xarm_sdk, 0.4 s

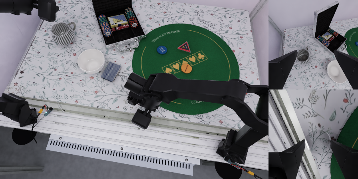R 111 -77 15, 4 13 -99, 95 -31 -1, 53. L 340 321 275, 74 -18 -64, -24 -97 0, 86. Camera -112 -67 694, 40 7 -91, 16 -99 -1
right.set_servo_cartesian([111.0, -76.9, 15.3, -179.7, -7.5, 71.6])
right.set_gripper_position(522)
left.set_servo_cartesian([340.4, 320.7, 275.2, -179.8, -49.9, -13.8])
left.set_gripper_position(850)

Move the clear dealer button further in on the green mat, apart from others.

right.set_servo_cartesian([114.2, -82.0, 35.9, -179.6, -7.6, 70.4])
right.set_gripper_position(461)
